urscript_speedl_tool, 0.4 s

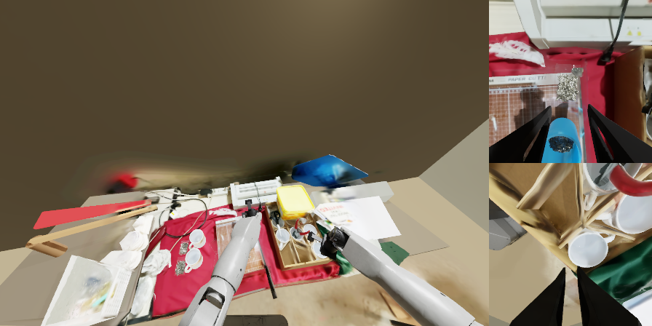R 426 875 250, 1 100 0, 53 -1 85, 17. L 36 894 455, -5 90 43, 99 -2 15, 53. Base. Camera 1031, 0 67 74, 100 0 0

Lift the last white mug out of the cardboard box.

speedl(in_tool([0.006, 0.010, 0.025, -0.02, 0.01, 0.03]), a=5) # right
rq_move(207) # right
speedl(in_tool([0.002, -0.021, 0.048, 0.06, -0.13, 0.02]), a=5) # left
rq_move(101) # left
set_base([0.000, 0.000, 0.000])
